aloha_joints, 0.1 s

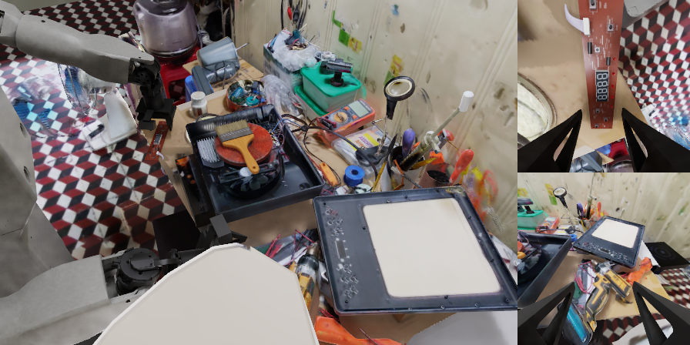R joints 32 -5 -4 125 -3 -25 0, 439 -269 189, 93 -4 -37, -3 -100 4, 89. L joints 5 57 -36 -98 -41 -2 70, 421 369 20, 0 1 -100, -86 50 1, 61. Camera 290 -608 835, 30 60 -74, 90 -44 0
[0.088, 1.000, -0.625, -1.709, -0.709, -0.032, 1.227, 0.68, 0.553, -0.080, -0.065, 2.180, -0.058, -0.442, -0.007, 0.99]

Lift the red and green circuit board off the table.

[0.085, 0.992, -0.629, -1.697, -0.716, -0.036, 1.213, 0.69, 0.553, -0.080, -0.065, 2.180, -0.058, -0.442, -0.007, 0.99]
